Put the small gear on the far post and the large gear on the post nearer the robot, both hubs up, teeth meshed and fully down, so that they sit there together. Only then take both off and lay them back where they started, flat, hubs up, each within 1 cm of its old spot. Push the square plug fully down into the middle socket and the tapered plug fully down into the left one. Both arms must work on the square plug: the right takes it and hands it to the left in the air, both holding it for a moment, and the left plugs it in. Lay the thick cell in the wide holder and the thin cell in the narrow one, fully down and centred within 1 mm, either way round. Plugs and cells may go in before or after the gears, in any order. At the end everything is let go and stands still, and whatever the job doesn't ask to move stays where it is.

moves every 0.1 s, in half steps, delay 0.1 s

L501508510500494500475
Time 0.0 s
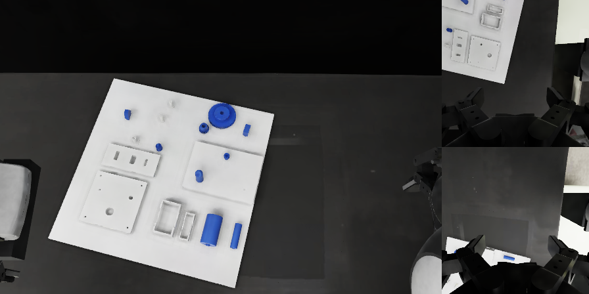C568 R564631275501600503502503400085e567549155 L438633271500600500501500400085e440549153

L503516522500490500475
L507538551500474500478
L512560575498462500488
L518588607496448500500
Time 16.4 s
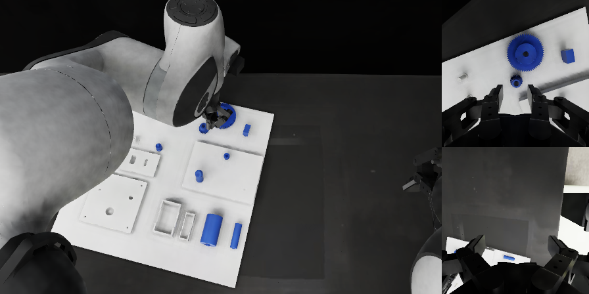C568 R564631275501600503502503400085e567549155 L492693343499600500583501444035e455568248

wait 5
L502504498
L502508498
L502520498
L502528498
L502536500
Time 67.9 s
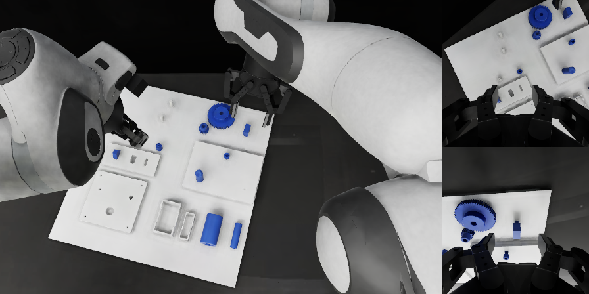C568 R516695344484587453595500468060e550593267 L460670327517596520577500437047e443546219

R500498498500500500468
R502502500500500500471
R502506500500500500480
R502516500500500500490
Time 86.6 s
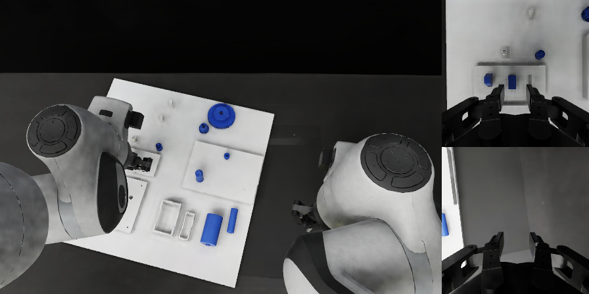C568 R553678283501600499597499476036e566541196 L458695319505597522597500475031e449553231

R599444482 L644458366478496505500
R563464486 L653470351476496507500
R531482492 L645478354478496507500
R514494495 L632480364480494507500
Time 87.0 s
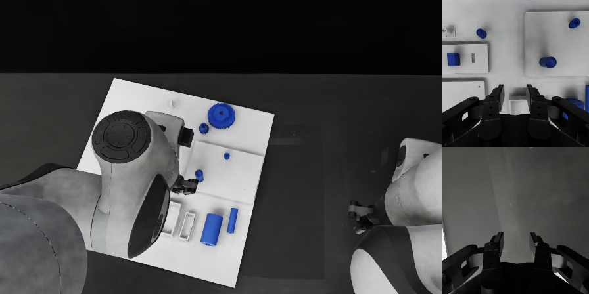C568 R566670281500600501597500476036e570541184 L483693301503600509597499475031e455549222

R508500498 L597482392484494507500
R508500498 L569484416488496505500
R508500500 L533482450494496504500
R508500500 L510480475
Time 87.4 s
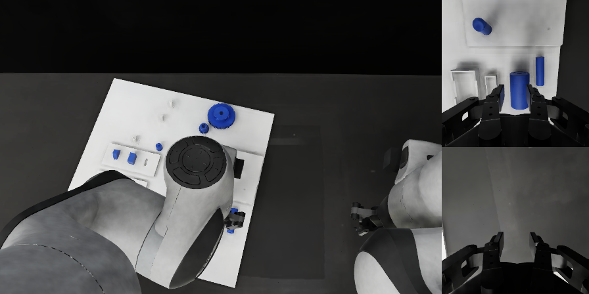C568 R566670281500600501597500477036e571541183 L497694288501600500597499476031e459548218

R506500502 L497478488
R504500502 L494478492
L494478492
L494480492
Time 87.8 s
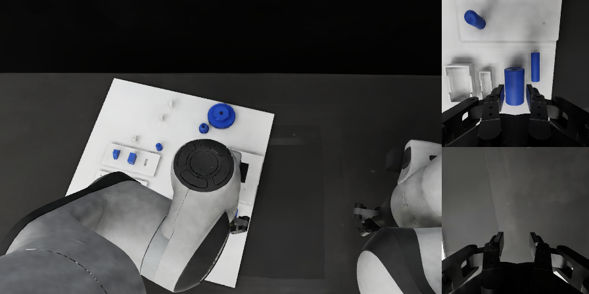C568 R567670280500600500597500477036e571541183 L498693287500600499597499477031e459547217

L494484492
L494492492
L496498492
L498502494
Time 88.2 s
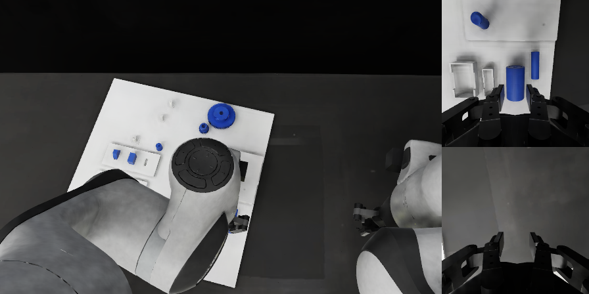C568 R567670280500600500597500478036e570541183 L497690286500600500598500478031e457546215

L500504498
L502504502
L502504504
L502502504
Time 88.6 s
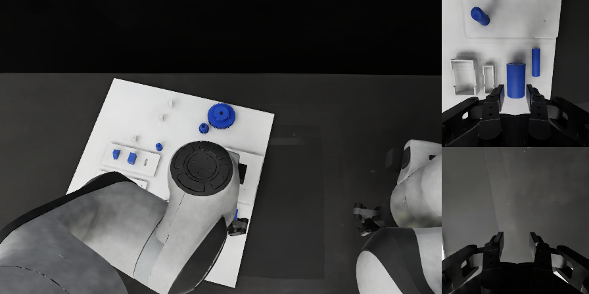C568 R567670281501600500597500478036e570541183 L497691286500600500597500478031e457546214

L502502504
L502502504
L502502504
L502502504
L502502504
L502502504
L502502504
L502502504
L502506502500500500516
L502510502500500500516
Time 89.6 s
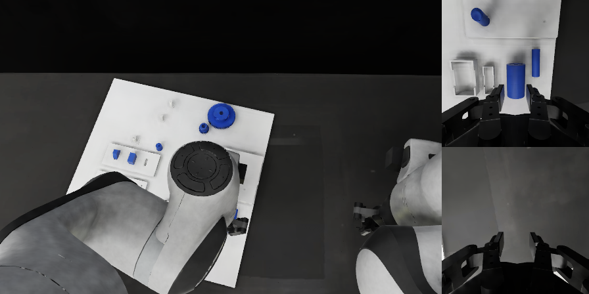C568 R567670281501600500597499478036e570541184 L497691286500600500597500478034e457546215

L502520502500500500513
L502528500
L502538500
L502542498
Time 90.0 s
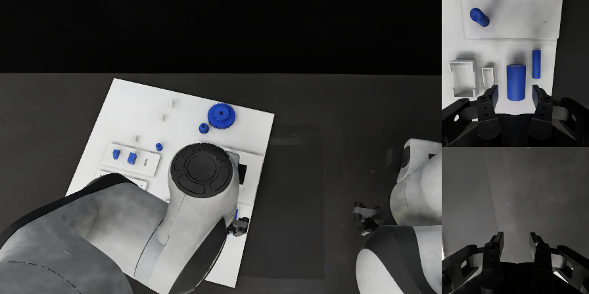C568 R567670281501600500597499478036e570541184 L497693286500600501597500478047e458547216

L502542498
L504540498
L506532498
L508526498
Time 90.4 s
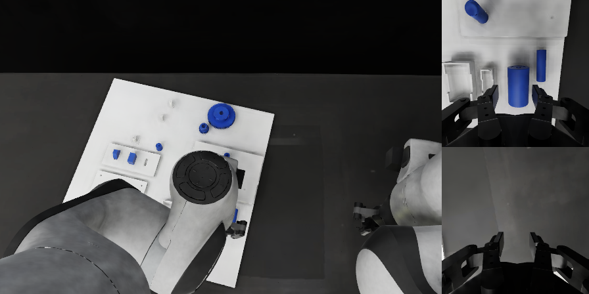C568 R567670281501600500597499478036e570541184 L496698286499600501597501478047e461549219

L510518501
L512510501
L512506501
L512504501
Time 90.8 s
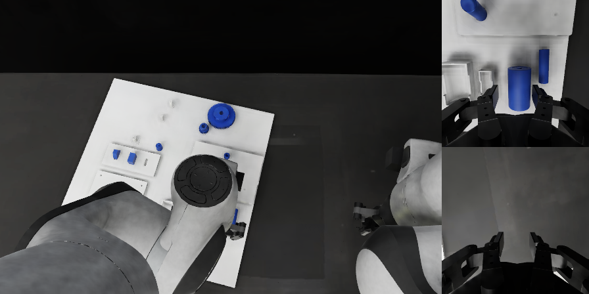C568 R567670281501600500597499478036e570541184 L496700286499600501597502477047e462550220

L510504499
L510504499
L508506498
L504504500
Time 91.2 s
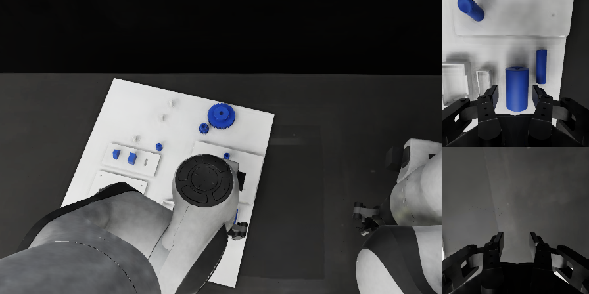C568 R567670281501600500597499478036e570541184 L497700286500600501597501478047e462550221

hold
L498502504
L498500504
hold
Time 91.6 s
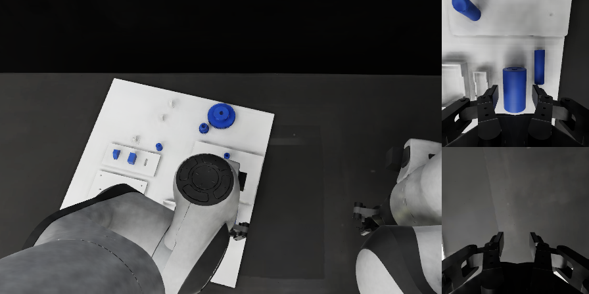C568 R567670281501600500597499477036e570541184 L497700286500600500597500478047e462550221

hold
hold
hold
L500498498500500500460
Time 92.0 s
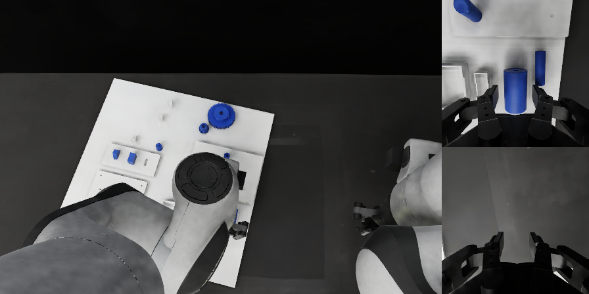C568 R567670281501600500597499477036e570541184 L497700286500600500597500478047e462550221

L500498498500500500460
L498496498500500500460
L498496498500500500466
L498486498500500500470
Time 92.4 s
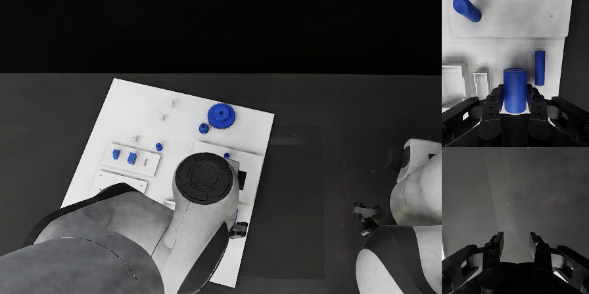C568 R567670281501600500597499477036e570541184 L497700286500600500597500478030e462550221

L496478500500500500470
L472454506500500500470
L445432513
L407426521500502502490
